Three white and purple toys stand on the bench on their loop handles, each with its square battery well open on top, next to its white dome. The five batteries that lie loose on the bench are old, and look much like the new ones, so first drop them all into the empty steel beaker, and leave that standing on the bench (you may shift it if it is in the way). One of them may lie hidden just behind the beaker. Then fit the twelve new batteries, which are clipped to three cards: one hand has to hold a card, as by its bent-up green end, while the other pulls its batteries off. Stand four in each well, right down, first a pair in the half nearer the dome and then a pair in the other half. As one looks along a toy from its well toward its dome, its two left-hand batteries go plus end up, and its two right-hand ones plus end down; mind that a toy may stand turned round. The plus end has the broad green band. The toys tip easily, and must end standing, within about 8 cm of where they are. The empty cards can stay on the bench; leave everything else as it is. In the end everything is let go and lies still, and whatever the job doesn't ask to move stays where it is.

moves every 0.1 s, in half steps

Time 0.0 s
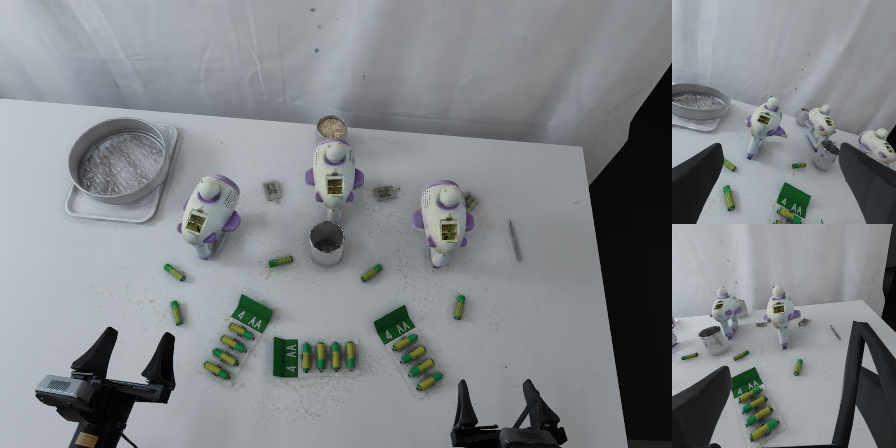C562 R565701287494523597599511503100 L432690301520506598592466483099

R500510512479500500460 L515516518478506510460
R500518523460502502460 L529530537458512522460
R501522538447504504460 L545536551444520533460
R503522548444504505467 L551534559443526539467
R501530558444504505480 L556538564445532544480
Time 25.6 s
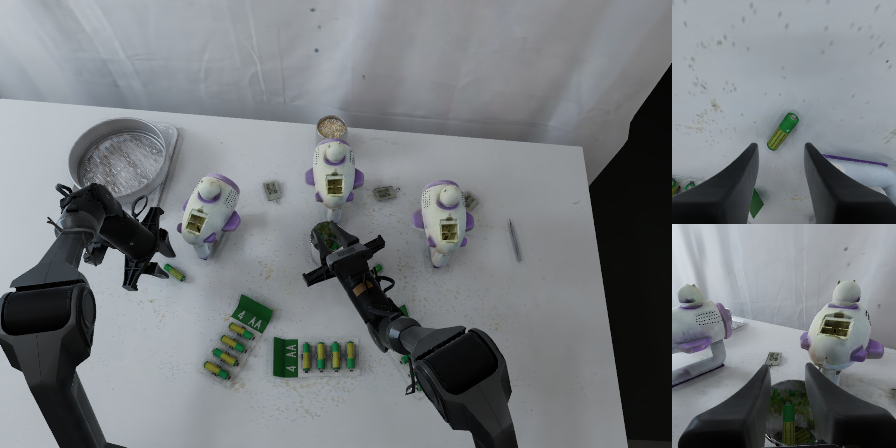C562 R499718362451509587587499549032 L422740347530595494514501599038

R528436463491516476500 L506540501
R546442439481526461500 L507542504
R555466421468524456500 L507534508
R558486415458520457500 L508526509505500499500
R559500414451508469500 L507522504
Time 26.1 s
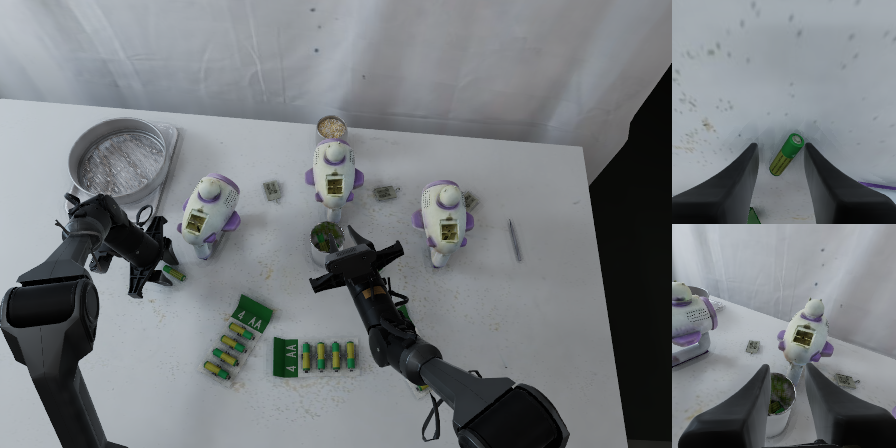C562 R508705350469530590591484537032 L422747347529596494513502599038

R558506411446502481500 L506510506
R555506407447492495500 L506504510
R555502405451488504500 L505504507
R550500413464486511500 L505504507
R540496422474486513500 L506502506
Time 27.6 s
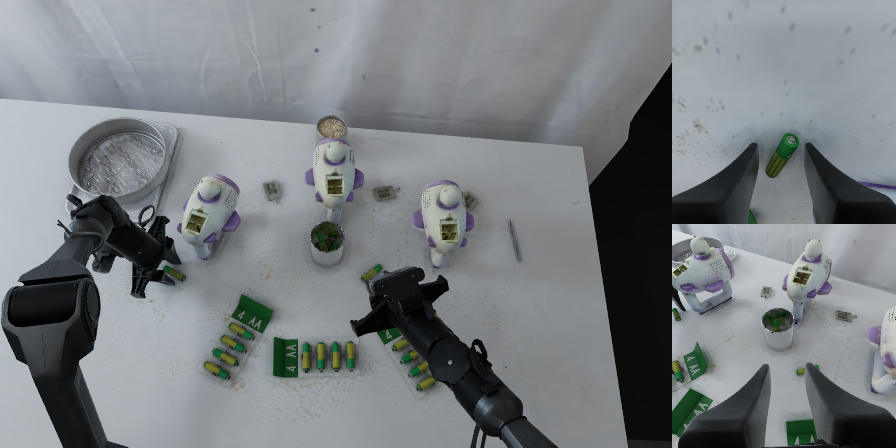C562 R521702328462558572588500547032 L423747347530595496513500599038

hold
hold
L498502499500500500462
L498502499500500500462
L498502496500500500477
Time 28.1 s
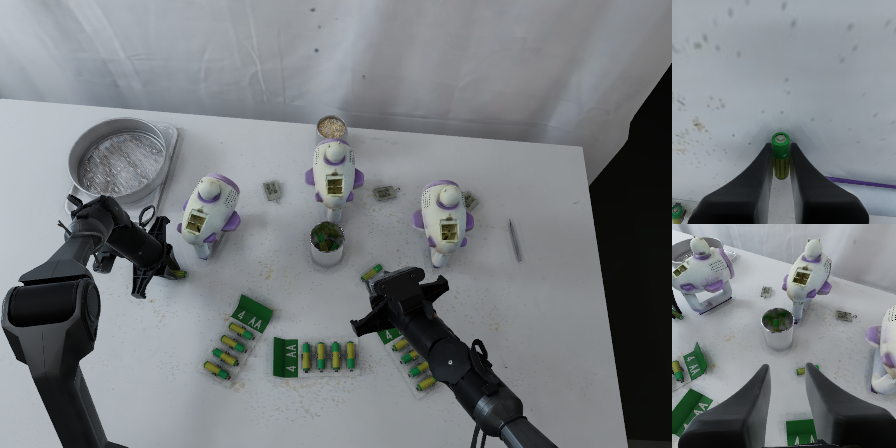C562 R521702328462558572588500547032 L423747347530595496513500599013

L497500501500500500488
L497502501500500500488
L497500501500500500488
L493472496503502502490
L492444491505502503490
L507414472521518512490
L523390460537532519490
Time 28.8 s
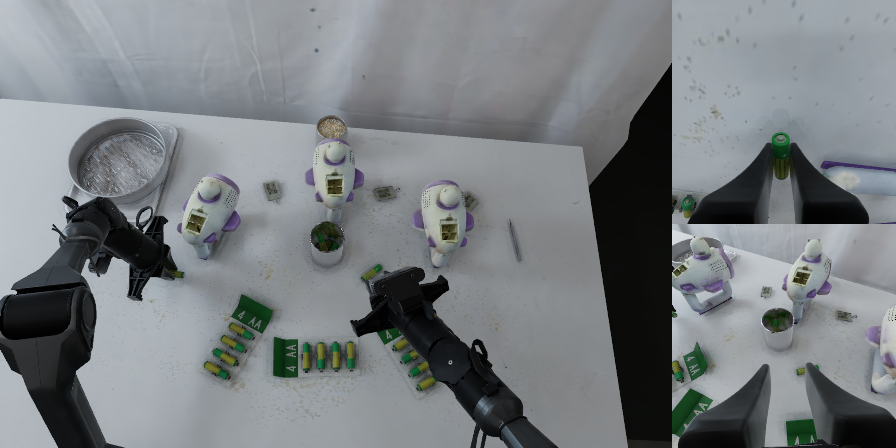C562 R521702328462558572588500547032 L424741344527596499517496598013

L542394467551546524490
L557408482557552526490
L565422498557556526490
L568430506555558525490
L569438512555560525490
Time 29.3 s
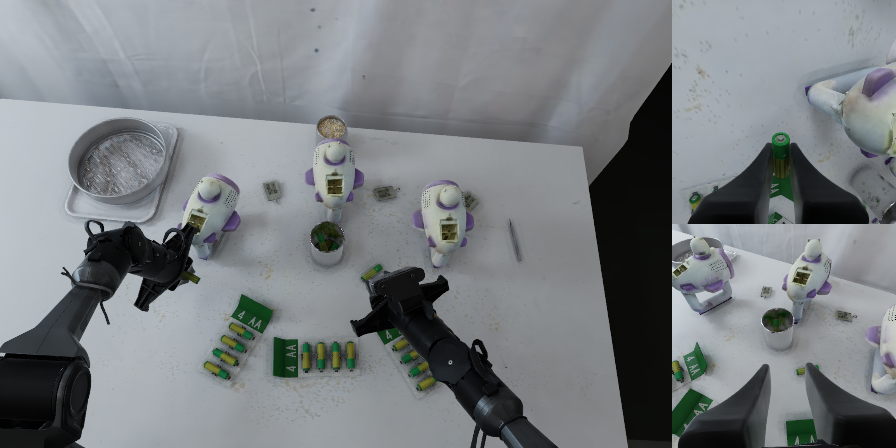C562 R521702328462558572588500547032 L437727339517595525555470578013

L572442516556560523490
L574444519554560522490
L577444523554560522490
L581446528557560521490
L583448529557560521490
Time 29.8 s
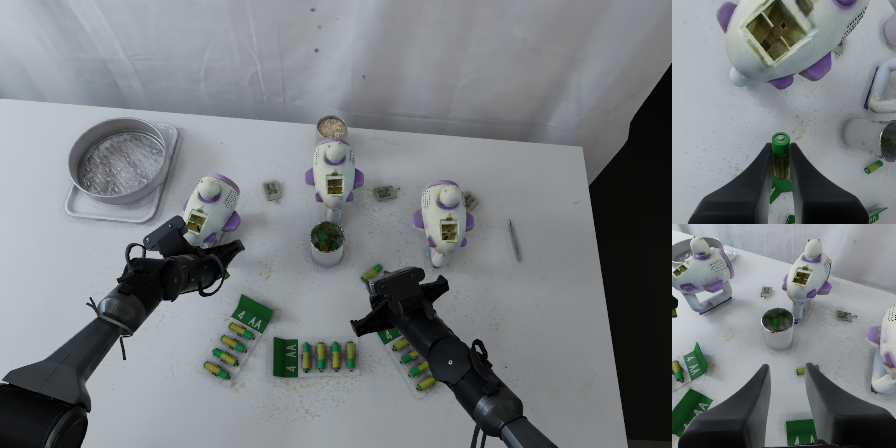C562 R521702328462558572588500547032 L453721342521585548585460534013

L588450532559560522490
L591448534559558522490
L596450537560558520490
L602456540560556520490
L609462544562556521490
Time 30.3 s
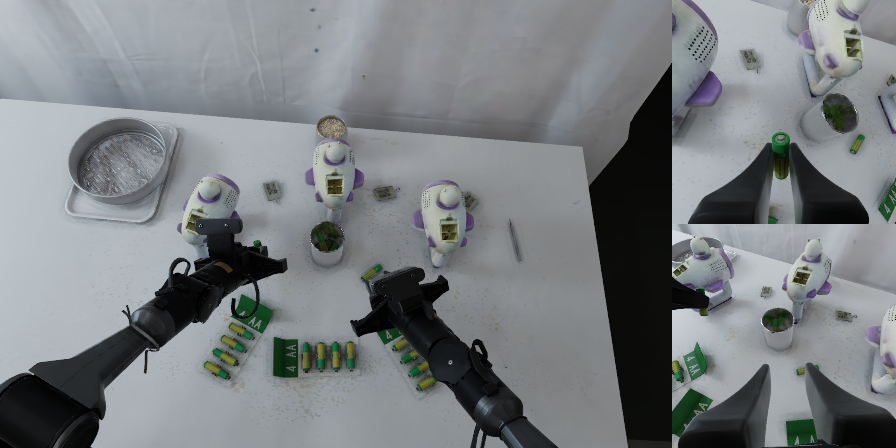C562 R521702328462558572588500547032 L472716347534568565594471482013

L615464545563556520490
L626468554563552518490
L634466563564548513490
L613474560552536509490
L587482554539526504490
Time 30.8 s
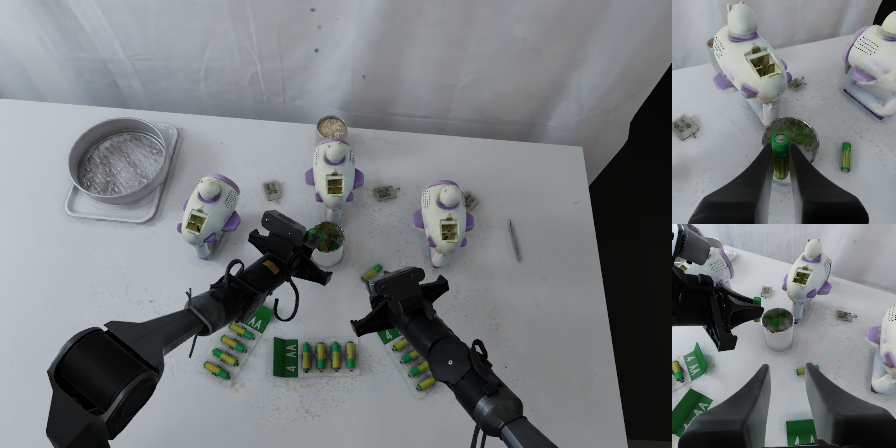C562 R521702328462558572588500547032 L495720356550550571583496445013

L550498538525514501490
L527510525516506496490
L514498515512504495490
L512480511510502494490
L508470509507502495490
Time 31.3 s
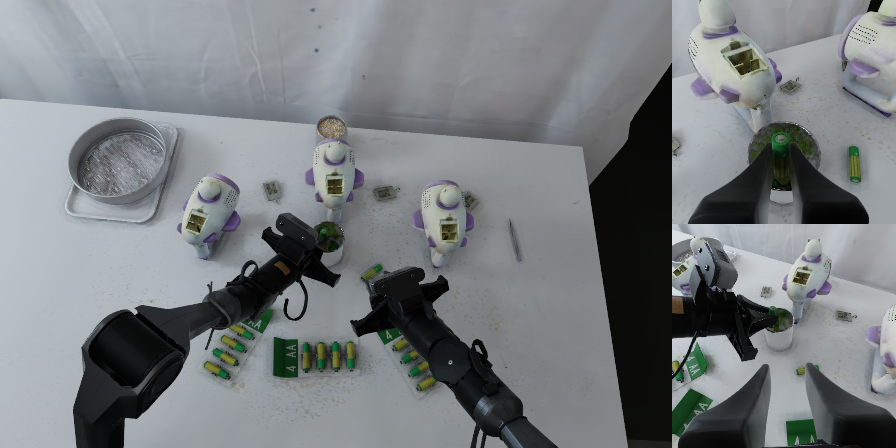C562 R521702328462558572588500547032 L499725359552546572581500441013

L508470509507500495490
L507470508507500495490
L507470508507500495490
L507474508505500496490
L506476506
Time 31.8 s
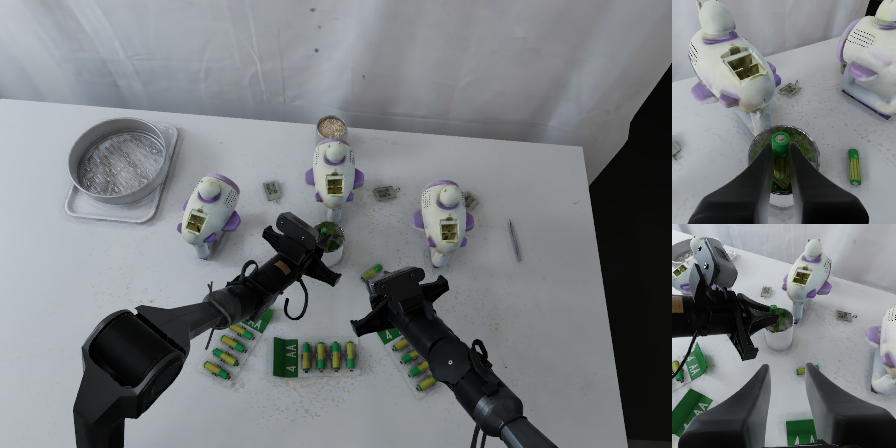C562 R521702328462558572588500547032 L500724360553544572581500441013

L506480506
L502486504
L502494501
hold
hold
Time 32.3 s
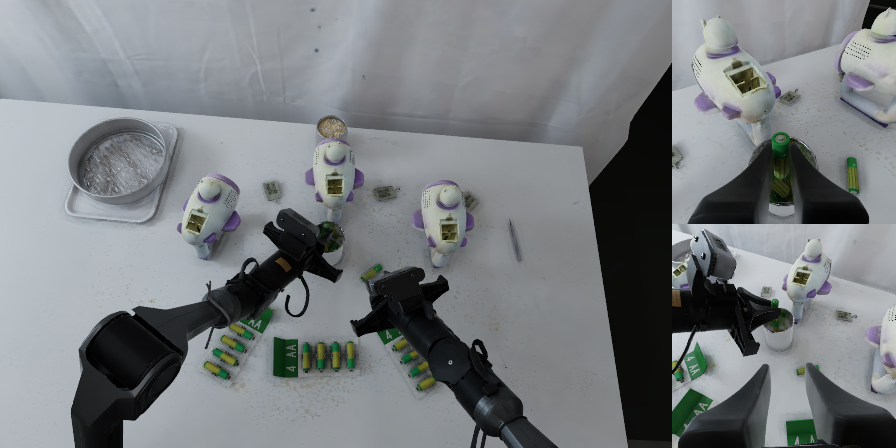C562 R521702328462558572588500547032 L500721361553542573581500441013

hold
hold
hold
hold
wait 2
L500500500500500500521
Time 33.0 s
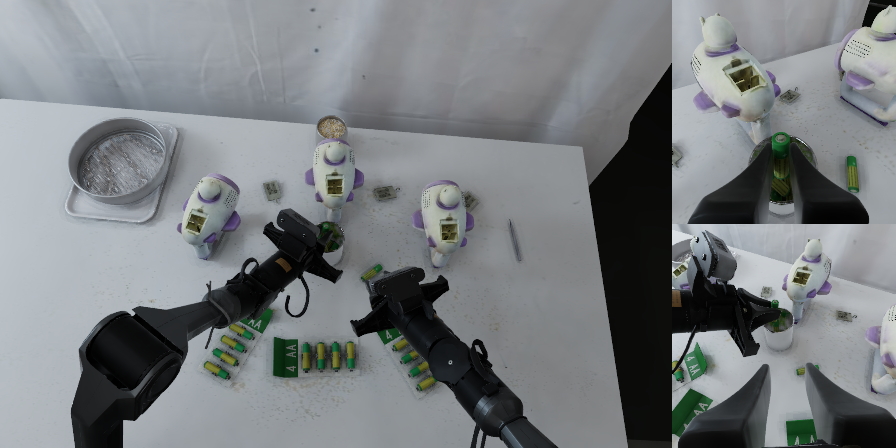C562 R521702328462558572588500547032 L500722360553543573581500441015

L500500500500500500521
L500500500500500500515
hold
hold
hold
